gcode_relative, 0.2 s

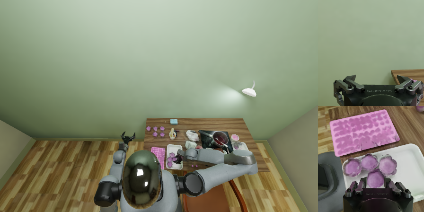R 276 -201 40, 19 38 -90, 90 -43 0, 41. L 543 228 168, 95 -14 -29, -15 -99 -1, 102. Camera -98 -64 1289, 65 -2 -76, -6 -100 -3

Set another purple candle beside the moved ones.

T1 G91 G1 X0.3 Y0.6 Z30.8 A0.0 B0.0 C0.0 S24.8
